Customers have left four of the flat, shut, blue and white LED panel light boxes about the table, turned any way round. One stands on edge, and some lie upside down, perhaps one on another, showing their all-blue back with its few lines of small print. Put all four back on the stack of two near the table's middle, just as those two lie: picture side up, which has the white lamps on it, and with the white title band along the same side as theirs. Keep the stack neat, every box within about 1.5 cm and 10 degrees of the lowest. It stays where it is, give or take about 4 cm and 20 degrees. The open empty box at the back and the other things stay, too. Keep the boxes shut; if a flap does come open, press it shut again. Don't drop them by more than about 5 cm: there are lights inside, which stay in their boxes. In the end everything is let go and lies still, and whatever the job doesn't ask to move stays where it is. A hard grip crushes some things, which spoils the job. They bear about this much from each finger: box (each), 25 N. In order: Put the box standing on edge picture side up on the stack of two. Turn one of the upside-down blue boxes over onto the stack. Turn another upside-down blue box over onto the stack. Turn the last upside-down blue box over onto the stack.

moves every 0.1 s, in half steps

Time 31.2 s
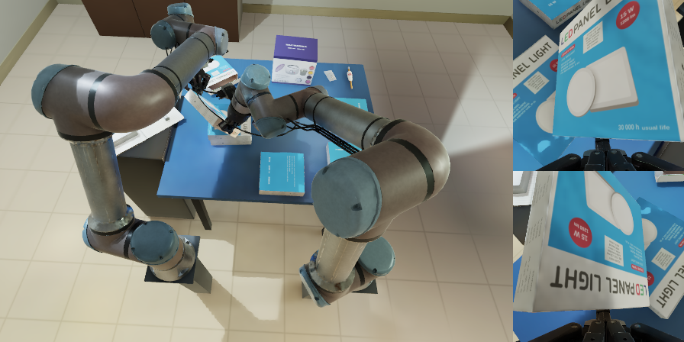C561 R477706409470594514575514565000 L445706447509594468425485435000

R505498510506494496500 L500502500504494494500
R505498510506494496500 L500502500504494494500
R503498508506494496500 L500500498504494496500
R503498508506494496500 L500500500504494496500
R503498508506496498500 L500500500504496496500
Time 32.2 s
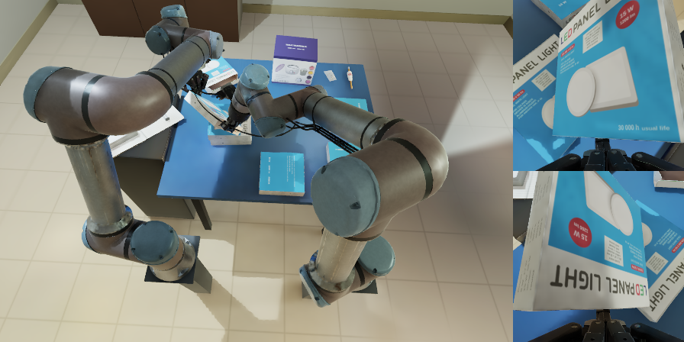C561 R479707411473595516572509569000 L445707447515595472428491431000

R500500506
R498498504
R498498504
R496496502
R496496502
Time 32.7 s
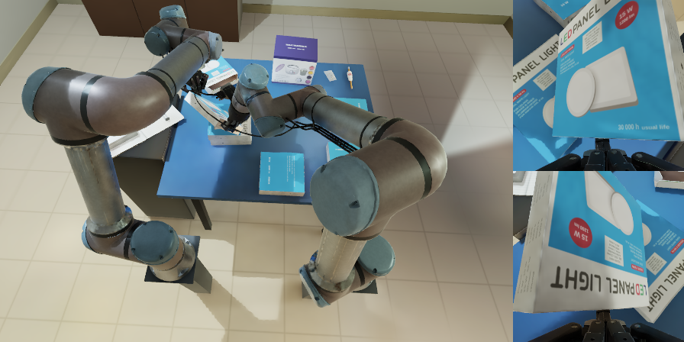C561 R480707412474595517571507570000 L445707447516595473428492431000

R496496502
R496496502
R496496502
R500496506504498500500 L502502500502496496500
R505498510508494495500 L502502500506492494500
R511502519513488491500 L500506500511486487500
R518506525517482487500 L500508502515482485500
R522510531521478484500 L500510500519478481500
R524512534523474482500 L502510500521474481500
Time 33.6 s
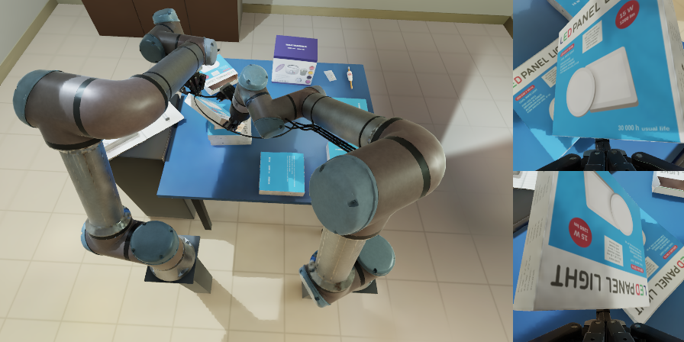C561 R482708415478595521567499575000 L445708447523595480433500425000

R525510536523474482500 L502510500523474480500
R525510536525474482500 L502510500523474480500
R525510538525474482500 L504510500523474480500
R525510538525474484500 L504510500525474482500
R518508531519480489500 L504506500519480487500
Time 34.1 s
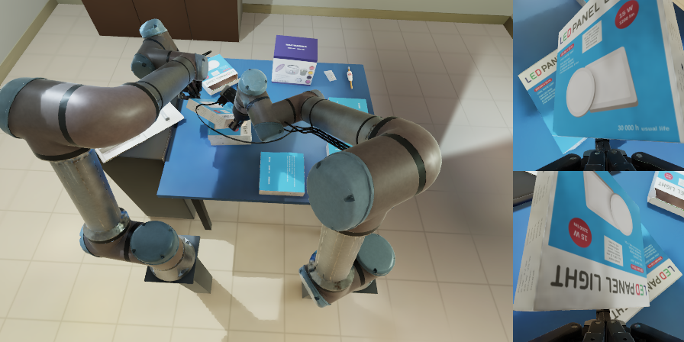C561 R486710420483594530555484582000 L445710447534594495445516418000

R518508531521478488500 L504506500519480487500
R518508533523478488500 L504506500521478486500
R520508535525476488500 L506508500523478484500
R521510537525476488500 L506510500523476486500
R518510535525476488500 L508510497523476486500
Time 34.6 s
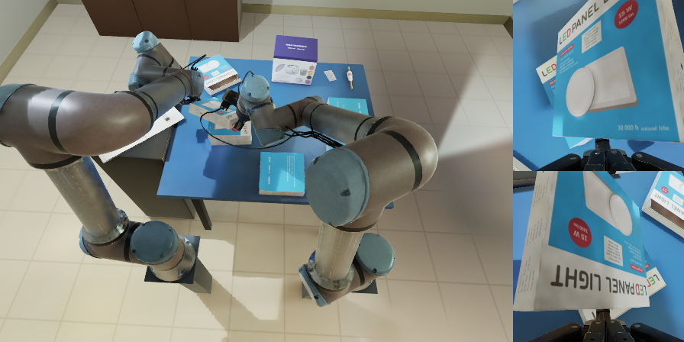C561 R489711425485591539544471585000 L445712448540591510456529415000

R516510533523478488500 L508508497523478488500
R514508529521478490500 L508506497521480488500
R512506527520480493500 L508506497519482491500
R512506525520482493500 L508504497517484491500
R510506523518484495500 L508504497518486493500
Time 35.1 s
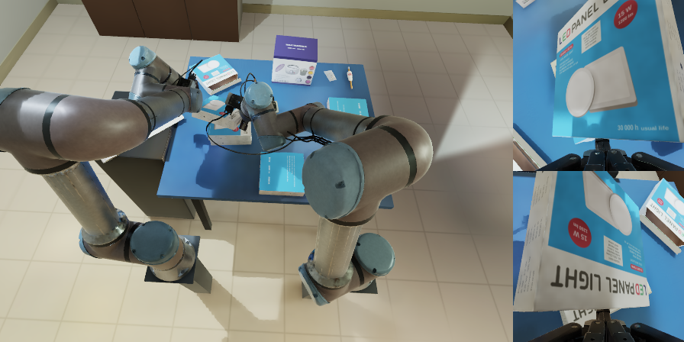C561 R492713430485587547533460585000 L446713447542587524467540414000

R507506520516486495500 L508504497516486493500
R507506518514486497500 L508504499514488495500
R505504516514488497500 L506504500514490495500
R503504514512490497500 L506504500512492495500
R503504512510490497500 L506504500510492495500
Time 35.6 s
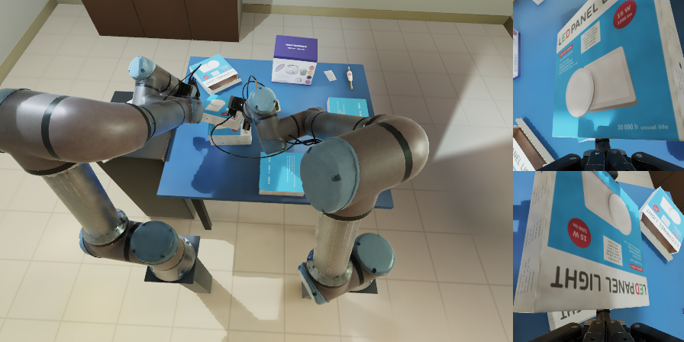C561 R494714433484584552526453584000 L446714447543584533474547416000

R501504510510490497500 L506502500510492497500
R501504508508492497500 L506502500508492497500
R501502508508492499500 L506502500508494497500
R500502506508492499500 L506502500508494497500
R500502506506494500500 L506502500506496498500
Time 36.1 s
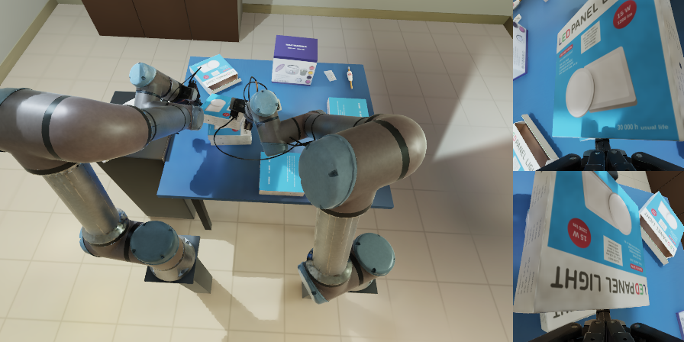C561 R495714435484582555522449583000 L447715447542582539478551417000

R498502506506494500500 L504502500506496498500
R498502504506494500500 L504502500506496498500
R498502504506494500500 L504502500506496498500
R498502504506494500500 L504504500506496498500
R498502504506494500500 L506504500506496498500
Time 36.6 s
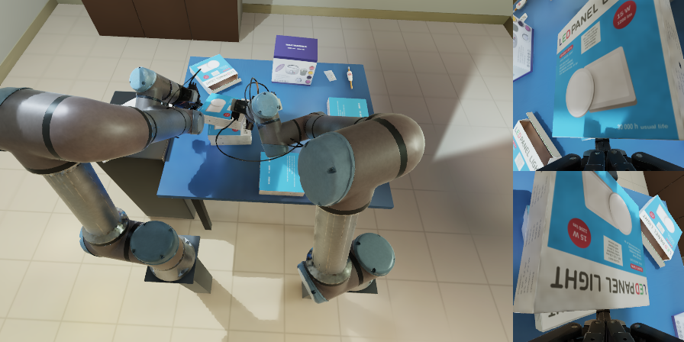C561 R495714436483580557520446582000 L447715447542580542480554418000

R498502504506494500500 L506504500506496500500
R498502504506494500500 L506504500506496500500
R498502504506494500500 L504504500504496500500
R498502504504494500500 L504504500504496498500
R496502502504494500500 L504504500
